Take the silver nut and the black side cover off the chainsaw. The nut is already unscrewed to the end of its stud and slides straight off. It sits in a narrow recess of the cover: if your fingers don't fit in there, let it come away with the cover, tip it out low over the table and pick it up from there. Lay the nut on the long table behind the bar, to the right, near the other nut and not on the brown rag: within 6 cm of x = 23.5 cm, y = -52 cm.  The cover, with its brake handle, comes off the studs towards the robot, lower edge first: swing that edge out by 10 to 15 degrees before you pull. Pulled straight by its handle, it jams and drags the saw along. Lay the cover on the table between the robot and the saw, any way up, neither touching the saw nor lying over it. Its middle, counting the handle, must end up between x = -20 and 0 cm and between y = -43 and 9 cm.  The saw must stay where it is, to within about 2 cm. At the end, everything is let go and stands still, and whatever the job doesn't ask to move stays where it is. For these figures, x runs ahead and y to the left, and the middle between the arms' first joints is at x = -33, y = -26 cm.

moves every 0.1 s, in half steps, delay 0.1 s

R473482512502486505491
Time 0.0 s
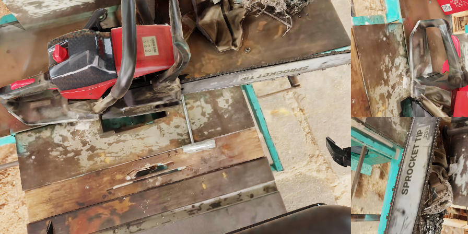C573 R588662297460559571586497551108e613631175 L427664249498559580600500502107e467628130

R447462522504472511492
R438450532508466512486e566510568
R438450532509466510490e568508575
R441452531507466510485
R436450531506466511490
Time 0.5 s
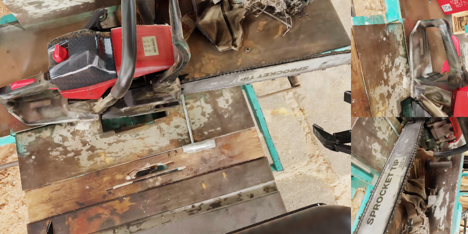C573 R572651302436551558568503573091e625634190 L427664249498559580600500502107e467628130

R435450533508466512486
R435450533508466512490
R436450531508466512485
R434450530508466512490
R434450530506466511486
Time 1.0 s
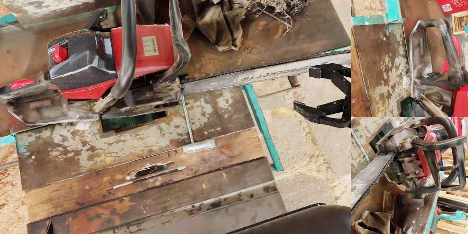C573 R556639309417540538543505590070e632637213 L427664249498559580600500502107e467628130

R434450530506466511490e517490610
R434448530508466512485
R434452530508466512490
R435456528506468511486
R435460524506468511490
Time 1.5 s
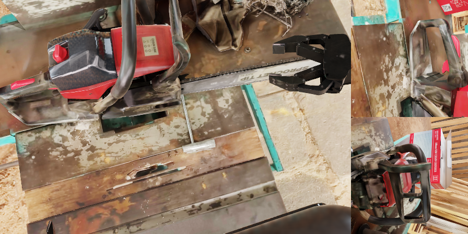C573 R539628316405530512514503599052e633635238 L427664249498559580600500502107e467628130

R453472517505478509493
R452484514503482503500
R448490510500480500500
R446488509500482500500
R455490509502486501500
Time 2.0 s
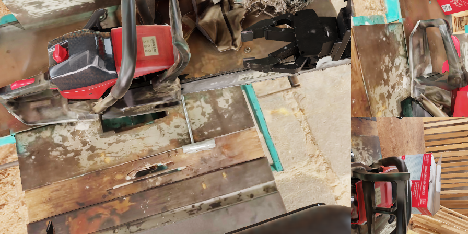C573 R528624318404526496496502600045e628634254 L427664249498559580600500502107e467628130

R463494506502488501500
R470496504500490500500
R477496503500492500500
R481498503
R484498502500496500500
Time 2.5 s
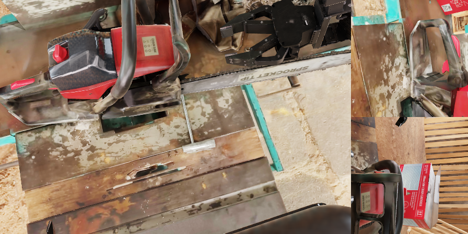C573 R520623319404526487487502599045e623634262 L427664249498559580600500502107e467628130

R487500501
R488500503500496500500
R488500501
R488498501502496501500
R490498502
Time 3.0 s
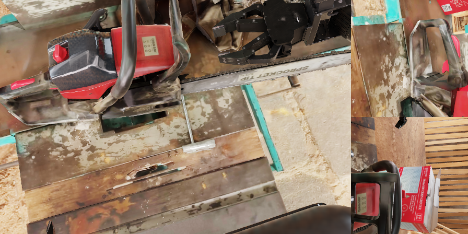C573 R517623319405526484484502599045e621634264 L427664249498559580600500502107e467628130

R495498502
hold
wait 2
R476506496498498499500
R453510493
R448512490497496501500
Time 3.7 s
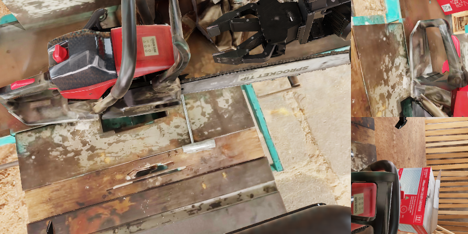C573 R513624319405526483483502599045e618634266 L427664249498559580600500502107e467628130

R456510490
R466508494
R480504496
R484504497
R483506499
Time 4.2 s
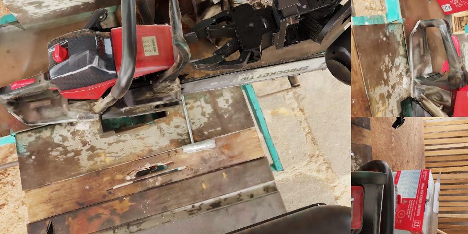C573 R505626317405526481481503598045e613636268 L427664249498559580600500502107e467628130

R482504496498498499500
R486504498
R487502499
R487504499
R489504500
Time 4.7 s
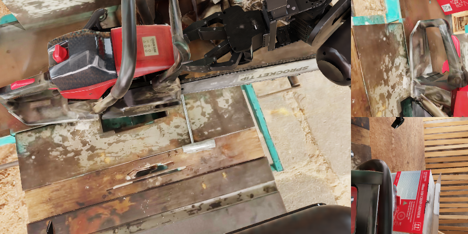C573 R501626317405526480481503598045e610637269 L427664249498559580600500502107e467628130

R490504498
R492502499
R496502500500500500460
R497500501500500500460
R500500500500500500467
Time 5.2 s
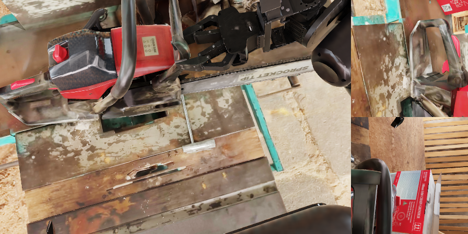C573 R500627316405526480481503598024e609637270 L427664249498559580600500502107e467628130

R500500500500500500486
R500500500500500500486
R500500500500500500486
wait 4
R499498502498498499490
R498496504495498498490
R498494505495498498490
R498494505494498499490
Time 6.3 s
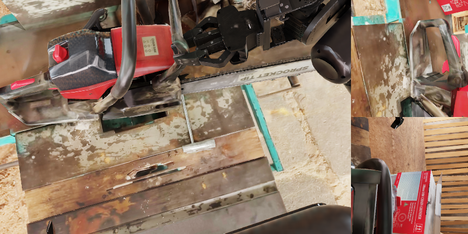C573 R499627317406527479480506598015e608637271 L427664249498559580600500502107e467628130

R498494504494500499490
R498494504494500499490
R497494503494498499490
R497496503
R497496501496498500490
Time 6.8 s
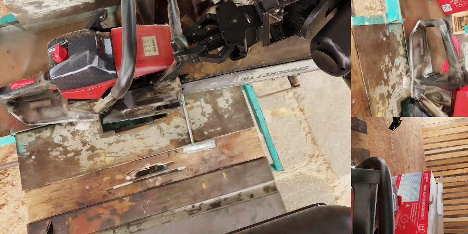C573 R499627318407527477479511597015e607636273 L427664249498559580600500502107e467628130

R497496501494500499490
R497498501
R499498502496498500490
R498498504492498499490
R497496507491500500490
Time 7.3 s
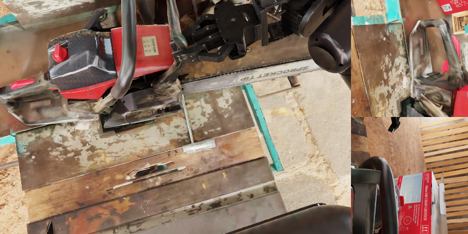C573 R499628319407527475479517596015e605635274 L427664249498559580600500502107e467628130

R497496507489500500490
R498498505486500498490
R499494493490500498490
R503492479
R504486471
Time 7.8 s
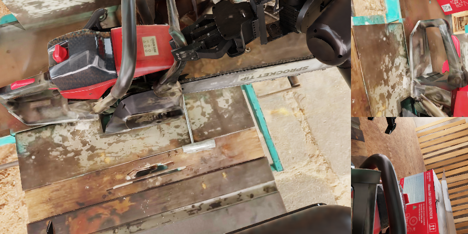C573 R499628318407527473480526595015e604635275 L427664249498559580600500502107e467628130

R506490472
R506490476
R505490483
R505482483
R504474480
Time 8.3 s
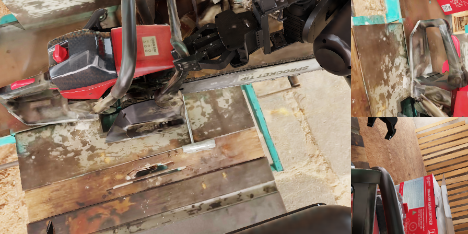C573 R500627313407527473480526595015e606636273 L427664249498559580600500502107e467628130

R504478486
R502488495
R501496498
R501494498
R501494498
R500494500
R500494500
R501494498
R501494498
R501494498
R500494500
R500494500
R500494500
R500494500
R500494500
R500494500
R500496500
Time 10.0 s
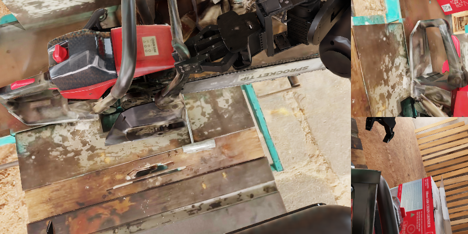C573 R500625311407527473480526595015e607637272 L427664249498559580600500502107e467628130

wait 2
R518500475500498504490
R535502450501498507490
R544512439500498504490
R528512460
R530510461501500503490
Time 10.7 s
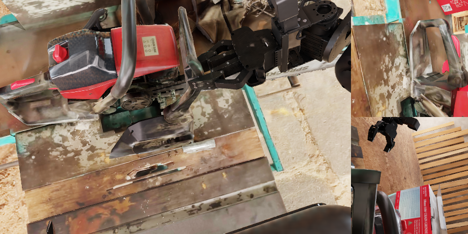C573 R507625302407523472477524594015e614639263 L427664249498559580600500502107e467628130

R539508451502500505490
R546514439499498506490
R530512461
R537516470498498504490
R552516470502498505490
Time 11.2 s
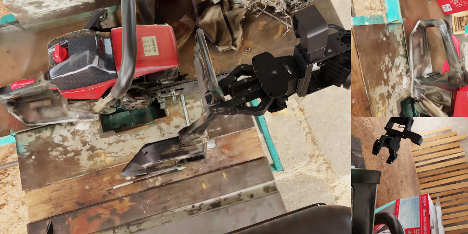C573 R516625292406518471474521594015e623640250 L427664249498559580600500502107e467628130

R557522470500500504490
R560524483500498504490
R567526492499498506490
R571530503498500505490
R572532501499498506490
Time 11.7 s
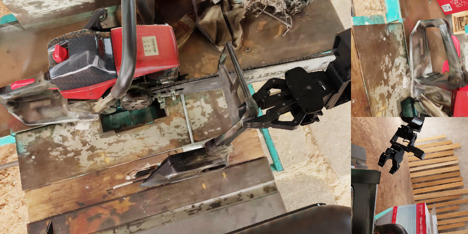C573 R530629288406513468471518594015e630639238 L427664249498559580600500502107e467628130

R572532501503498508490
R559526500502500505490
R550522489509502508490
R551520479520502513490e489514436
R543520466525502513490
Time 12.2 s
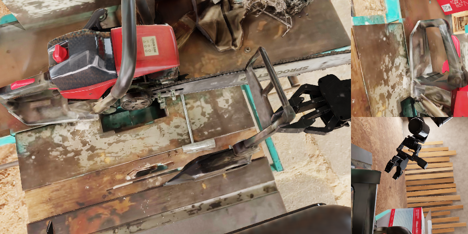C573 R545634286406509467468507594015e632638226 L427664249498559580600500502107e467628130

R531514459527502512490
R522510451531502514490
R517508446532502512490
R514512447532502512490e497488442
R515512450532500512490e505482450
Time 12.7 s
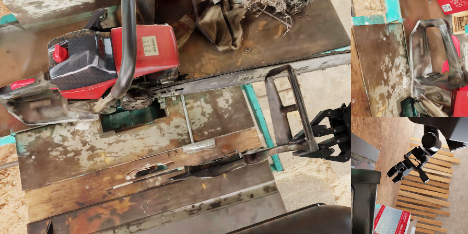C573 R552636275405507470469475592015e627642210 L427664249498559580600500502107e467628130

R515522450528500510490
R513524451530502511490
R511520461524502510490e502486470
R509516469518502508490e520476485
R507514475511498505490
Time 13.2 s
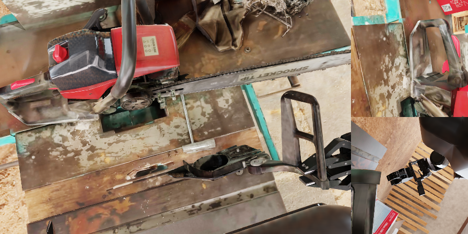C573 R556640263404507472473446579015e627639201 L427664249498559580600500502107e467628130

R504512482507500503490
R487492510487502499490e534474513
R473474532470504493490e554460530
R468466534464502488490
R466464533464504488490
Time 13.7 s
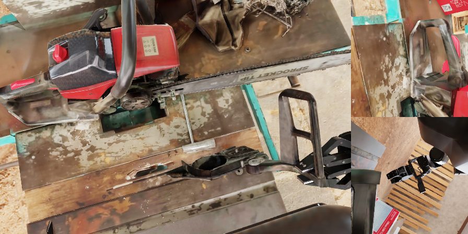C573 R554638266404506474474455585015e633634204 L427664249498559580600500502107e467628130

R468464534465504489490
R468464534465502489490
R480478520481500494490
R493490506
R497500501
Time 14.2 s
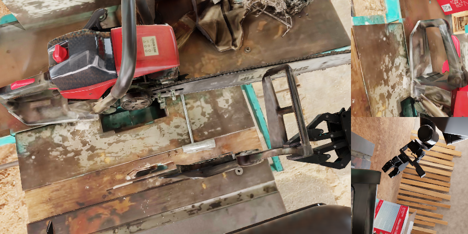C573 R547631274404507474473479594015e640628212 L427664249498559580600500502107e467628130

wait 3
R470500493487510499490
R441500485476518496490
R455500478481510498490
R455502478481510498490
R439504484474518495490
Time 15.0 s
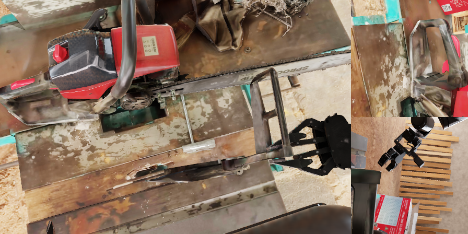C573 R539631273402506483483491598015e641627210 L427664249498559580600500502107e467628130

R453498477482508496490
R455498478481508498490
R440506483473518497490
R432506470470518500490
R433506469470518504490
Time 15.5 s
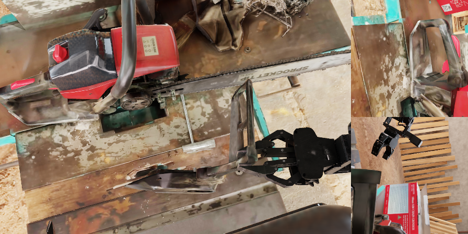C573 R525632270400508497498513599015e639628208 L427664249498559580600500502107e467628130

R437508470470518504490
R438510471469518506490
R440512472469518506490
R445516472470518504490
R449518471468518508490
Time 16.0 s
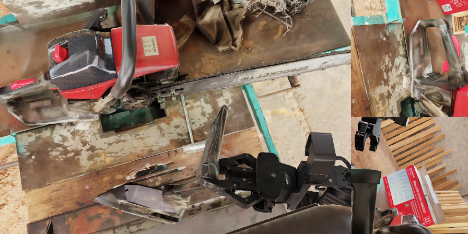C573 R509638264402509516518542589015e631635200 L427664249498559580600500502107e467628130

R453520473469518511490
R459528473467516512490e460508452
R463530475467516512490e462502453
R467534477467516512490
R472532479471516511490
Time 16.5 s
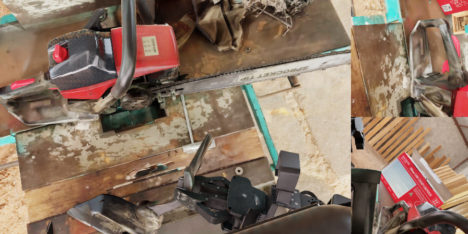C573 R499645259405507529526566571015e621638190 L427664249498559580600500502107e467628130

R482522486482510507490
R491520490487506505490
R498520495489504506490
R496518494489504506490
R495514496491504505490
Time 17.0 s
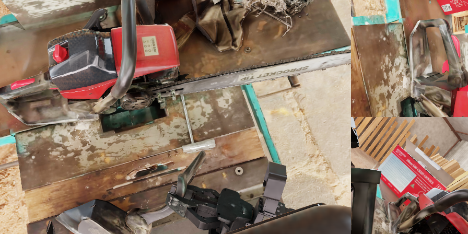C573 R497652257406507535528575560015e616637183 L427664249498559580600500502107e467628130

R495508496494502504490e505500504
R498506495e510502511
R498506495
R497508497
R497512497
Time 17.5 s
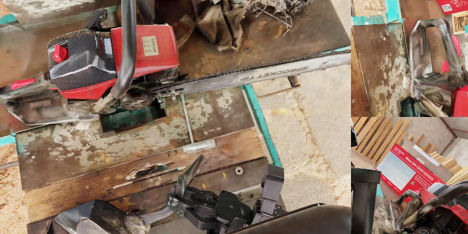C573 R497654257407506536527577558015e616637184 L427664249498559580600500502107e467628130

R497514497
R500510496
R500508496
R500508496
R500508496
R500508496
R500508496
R500508496
R500508496
R499506497
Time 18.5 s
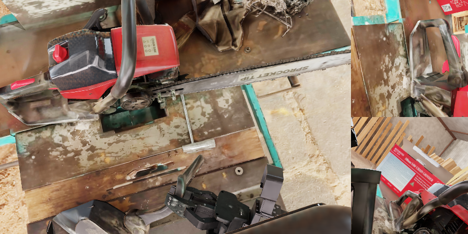C573 R497654257407505535526577558015e616638184 L427664249498559580600500502107e467628130

R499506497
R499506497
R499506497498500499530
R499506497498500499530
R501504498500500500525
R499494502502500501508
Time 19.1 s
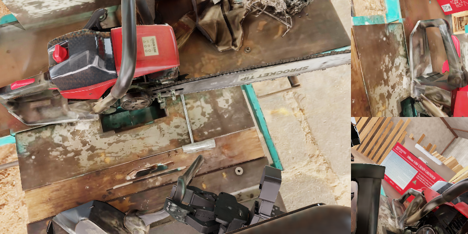C573 R497656257407506535527577558042e615637183 L427664249498559580600500502107e467628130

R499492502
R499492502
R499490502
R499490502
R499490502
R499492502
R499492502
R499494502
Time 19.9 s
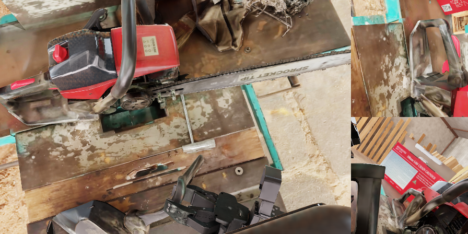C573 R497656257407506535527577558043e616637183 L427664249498559580600500502107e467628130

R499494502
R499494502
R499494502
R500496500
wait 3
R526496490
R553496479
R557504484502494495500
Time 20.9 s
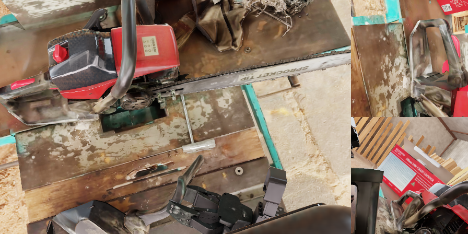C573 R501654255407505535526577559043e620635185 L427664249498559580600500502107e467628130

R549506493505486489500
R537504505512478483500
R529506513517474481500
R526504520519472482500
R525504522519472482500
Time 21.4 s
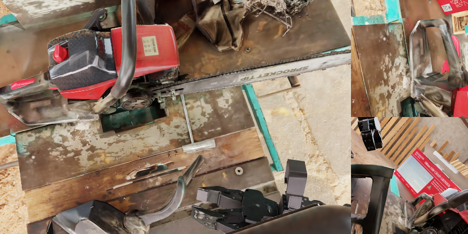C573 R510656255403515517523568569043e632630195 L427664249498559580600500502107e467628130

R525502522520472480500
R526502520520472480500
R525502522520472480500
R525504522518472479500
R525504522519472482500
